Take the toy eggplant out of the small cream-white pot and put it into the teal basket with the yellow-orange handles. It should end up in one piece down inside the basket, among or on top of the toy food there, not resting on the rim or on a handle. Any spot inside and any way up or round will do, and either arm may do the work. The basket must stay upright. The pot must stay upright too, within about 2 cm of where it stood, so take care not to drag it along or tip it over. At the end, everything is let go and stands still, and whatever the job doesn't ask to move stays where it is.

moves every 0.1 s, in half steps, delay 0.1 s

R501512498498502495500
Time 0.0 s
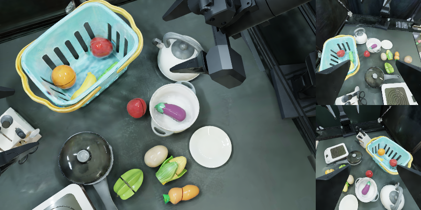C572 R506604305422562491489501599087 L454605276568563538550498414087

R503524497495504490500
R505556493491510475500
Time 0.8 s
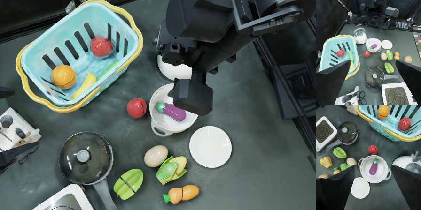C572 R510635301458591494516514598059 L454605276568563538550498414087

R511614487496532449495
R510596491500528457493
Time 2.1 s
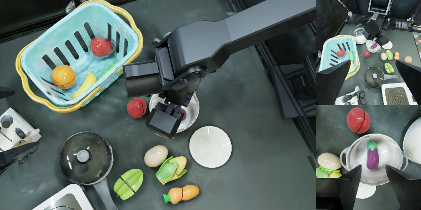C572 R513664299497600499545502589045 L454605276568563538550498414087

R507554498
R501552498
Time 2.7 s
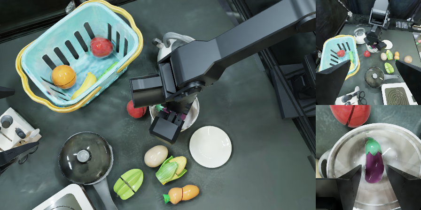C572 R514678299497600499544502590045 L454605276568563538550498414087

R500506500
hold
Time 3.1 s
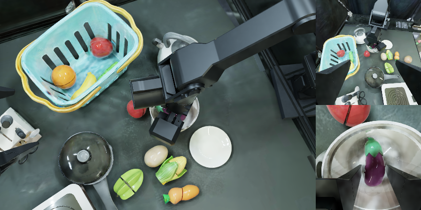C572 R514679299497600499544502590044 L454605276568563538550498414087

R500500500500500500490
R500500500500500500490
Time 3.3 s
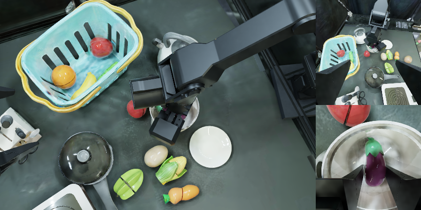C572 R514679299497600499544502590037 L454605276568563538550498414087

R500500500500500500495
R500500500500500500490
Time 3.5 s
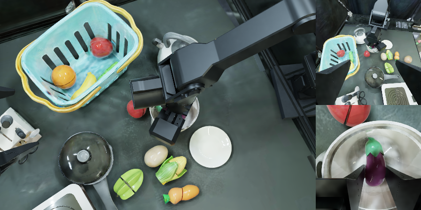C572 R514679298496600499544502590033 L454605276568563538550498414087

R500500500500500500495
R500500500500500500490
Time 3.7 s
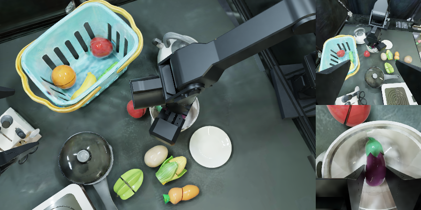C572 R514679298496600499544502590032 L454605276568563538550498414087

R500500500500500500490
R500500500500500500495
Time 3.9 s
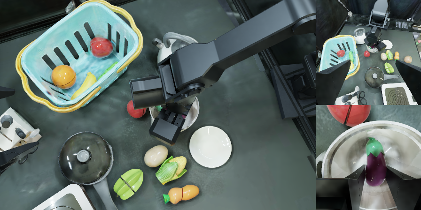C572 R514679298496600499544502590031 L454605276568563538550498414087

R500500500500500500490
R500500500500500500495
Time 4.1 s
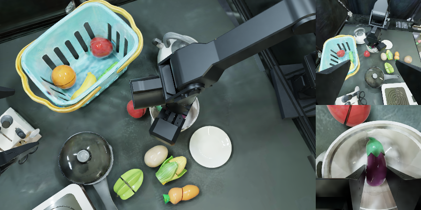C572 R514679298496600499544502590030 L454605276568563538550498414087

R500500500500500500495
R500500500500500500495
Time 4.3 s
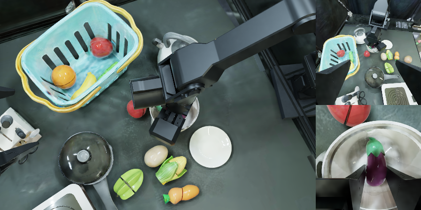C572 R514679298496600499544502590030 L454605276568563538550498414087

R500500500500500500505
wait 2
R500486500
R500474500
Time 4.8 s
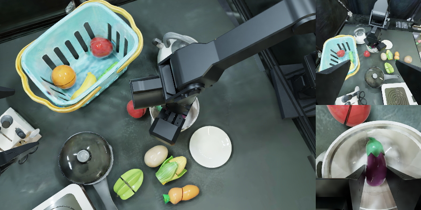C572 R514679298496600499544502590030 L454605276568563538550498414087

R497438501
R497412503501500503500
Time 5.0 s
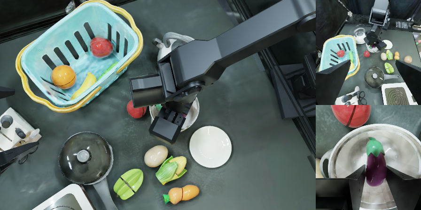C572 R513675298496600499544502590030 L454605276568563538550498414087

R470392516504498512500
R450388530506498517500
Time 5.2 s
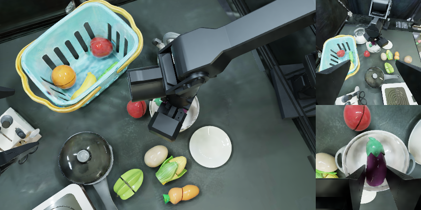C572 R513665299495600499544503590030 L454605276568563538550498414087

R421400542508498524500
R408416548509496525500
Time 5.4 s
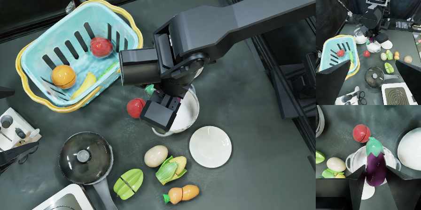C572 R506655302488599501543504590030 L454605276568563538550498414087

R395436555513496527500
R391446558514498529500
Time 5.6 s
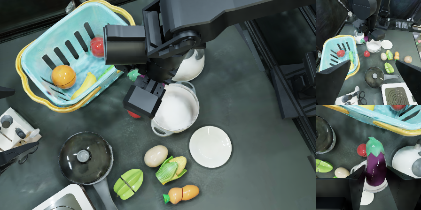C572 R497647307479598504541505591030 L454605276568563538550498414087

R386460561514498529500
R384470560515498527500
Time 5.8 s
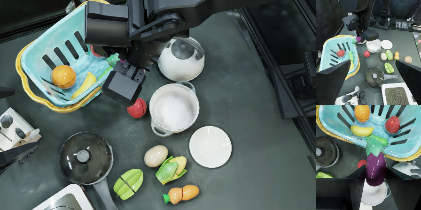C572 R485642313470595509540504592030 L454605276568563538550498414087

R384482560515498523500
R386490561514498520500
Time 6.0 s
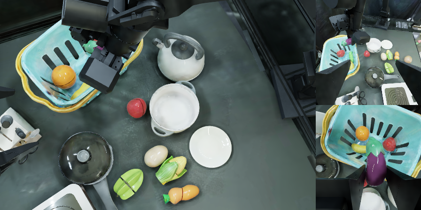C572 R474640319461591513539503592030 L454605276568563538550498414087

R405500551511498515500
R421506542508500512500
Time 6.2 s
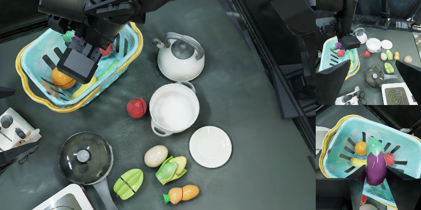C572 R465640323457589516538502592030 L454605276568563538550498414087

R447506526506500507500
R468504515
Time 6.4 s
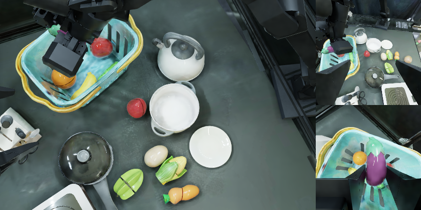C572 R456641329453586519538501593030 L454605276568563538550498414087

R486502508
R495498502
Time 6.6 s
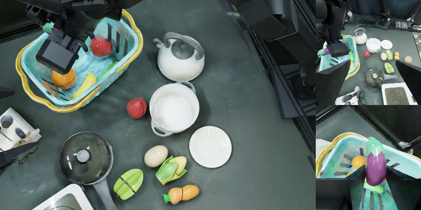C572 R453641330452586520538500592030 L454605276568563538550498414087

R499498502
hold
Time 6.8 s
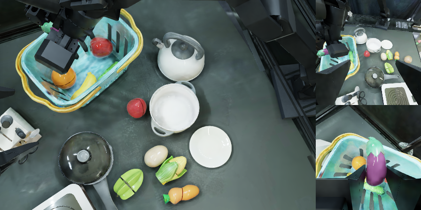C572 R453641330452586520538500592030 L454605276568563538550498414087

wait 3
R502510501
R501522498499500497500
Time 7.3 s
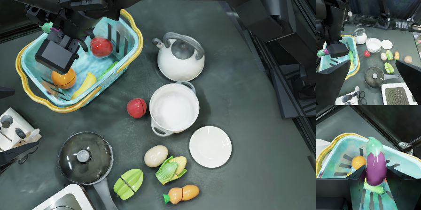C572 R453641330452586520538500592030 L454605276568563538550498414087

R504552500500502489500
R506570500500502485500
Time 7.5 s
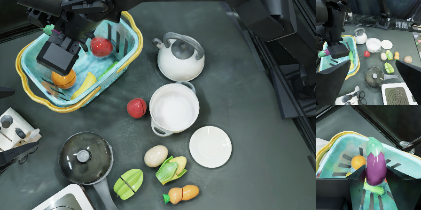C572 R453643330452586520538500592030 L454605276568563538550498414087

R506586500498502482500
R507588498498504482500
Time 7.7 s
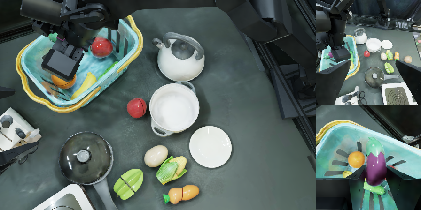C572 R454650330457588520538498592030 L454605276568563538550498414087

R507582498498504482500
R507576498500502485500
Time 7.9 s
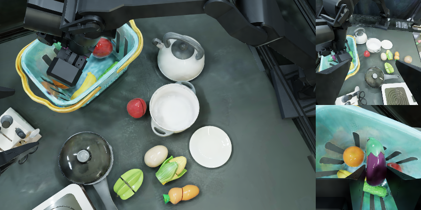C572 R454658330463591520539496592030 L454605276568563538550498414087

R504560500499502487500
R504550500500502489500
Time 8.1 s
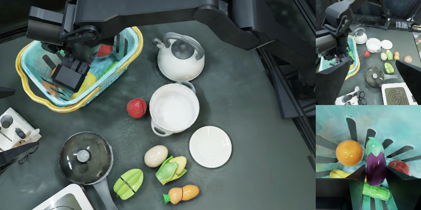C572 R455668330469593520539494592030 L454605276568563538550498414087

R502532501500502494500
R502522501
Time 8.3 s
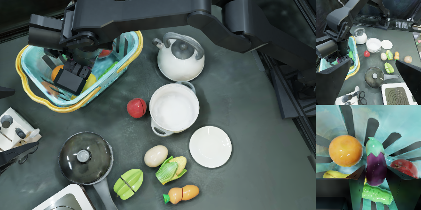C572 R456671330472594520540493591030 L454605276568563538550498414087

R502510501
R502504501
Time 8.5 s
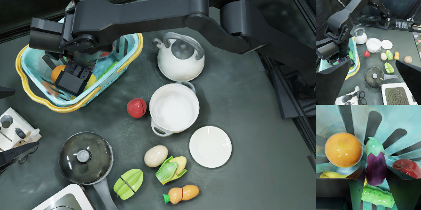C572 R456674330473594520540492591030 L454605276568563538550498414087

hold
hold
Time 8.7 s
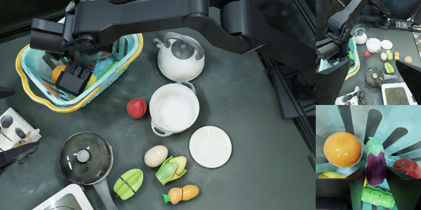C572 R456674330473594520540492591030 L454605276568563538550498414087

hold
R500502500499500497514
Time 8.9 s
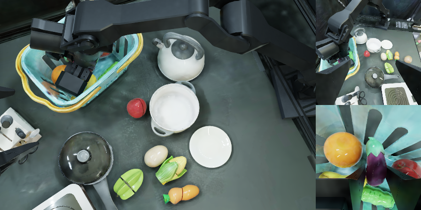C572 R456674330473594520540492591030 L454605276568563538550498414087

R500502500499500497514
R500500500500500500508
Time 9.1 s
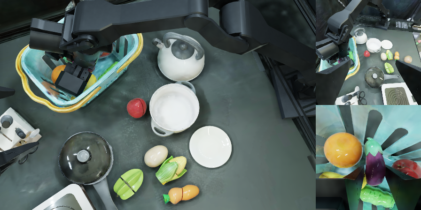C572 R456674330473594520540492591040 L454605276568563538550498414087

hold
hold
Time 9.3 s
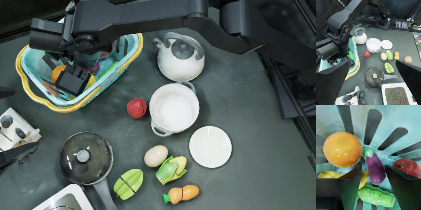C572 R456674330473594520540492591043 L454605276568563538550498414087

hold
hold
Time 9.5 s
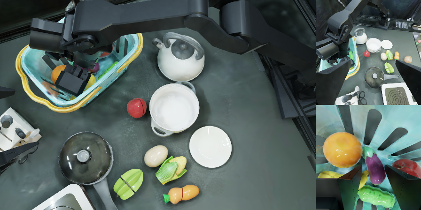C572 R456674330473594520540492591043 L454605276568563538550498414087

R500490500
R497478501500500504500
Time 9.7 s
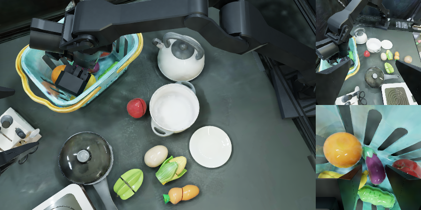C572 R456674330473594520540492591043 L454605276568563538550498414087

R496450500500498511500
R495430502500498515500
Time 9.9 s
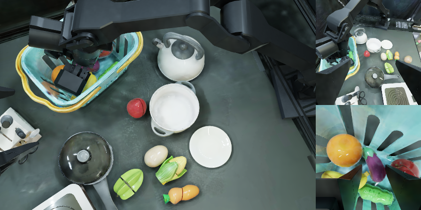C572 R456671330472594520540493591043 L454605276568563538550498414087

R492406503502496518515
R492398503501496520515
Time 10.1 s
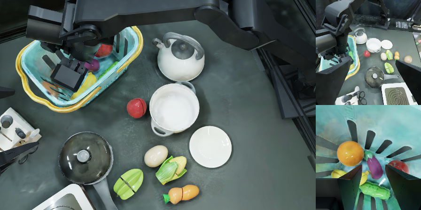C572 R455663330466592520540495592048 L454605276568563538550498414087

R495402502501496520529
R495414502500498517521
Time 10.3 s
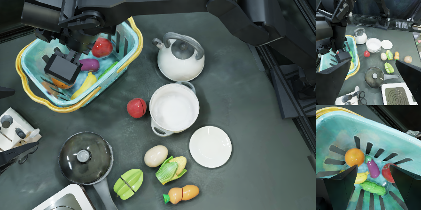C572 R454653330460589520539497592065 L454605276568563538550498414087

R497442503500498511516
R497462503502500507500
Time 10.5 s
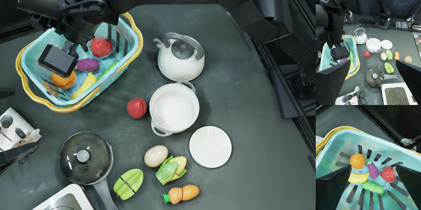C572 R453645330455587519538499592084 L454605276568563538550498414087

R499484502
R500494500
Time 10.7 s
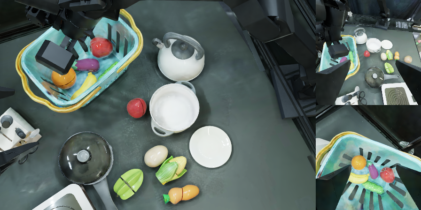C572 R453642330453586519538500593085 L454605276568563538550498414087

hold
hold
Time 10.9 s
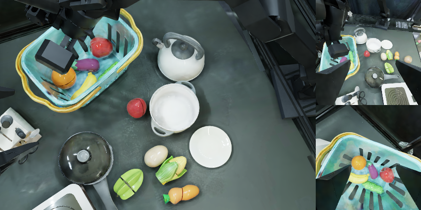C572 R453642330453586519538500593085 L454605276568563538550498414087

hold
hold
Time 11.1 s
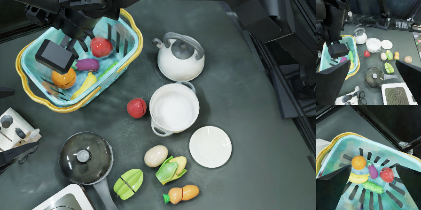C572 R453642330453586519538500593085 L454605276568563538550498414087

hold
hold
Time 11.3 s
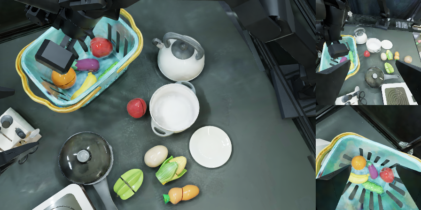C572 R453642330453586520538500593085 L454605276568563538550498414087

hold
hold
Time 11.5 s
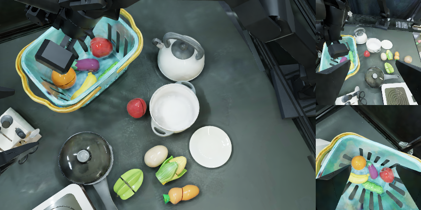C572 R453642330453586520538500592085 L454605276568563538550498414087

hold
hold
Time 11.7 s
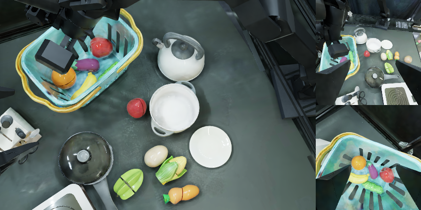C572 R453642330453586520538500592085 L454605276568563538550498414087

hold
hold
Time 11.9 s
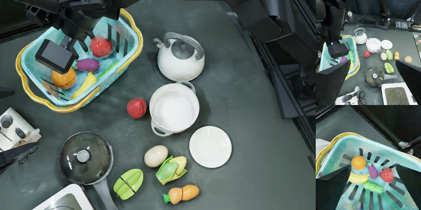C572 R453642330453586520538500592085 L454605276568563538550498414087

hold
hold
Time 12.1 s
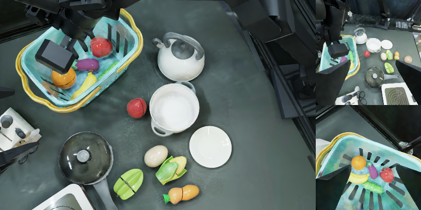C572 R453642330453586520538500592085 L454605276568563538550498414087

done
